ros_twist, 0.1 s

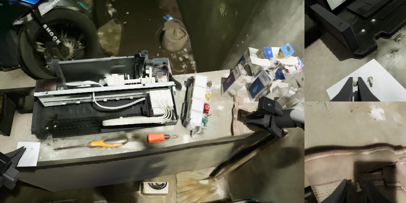R 485 -363 27, 29 59 -75, 93 -35 9, 18. L 416 359 27, 83 -40 -38, -53 -79 -30, 4. Camera 212 35 713, 46 -9 -88, -7 -100 7

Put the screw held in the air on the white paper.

right_twist: {linear: {x: 0.001, y: -0.005, z: -0.008}, angular: {x: -0.03, y: 0.05, z: -0.07}}
right_gripper: {position: 0.018}
left_twist: {linear: {x: 0.001, y: 0.014, z: -0.019}, angular: {x: 0.00, y: 0.00, z: 0.00}}
left_gripper: {position: 0.000}
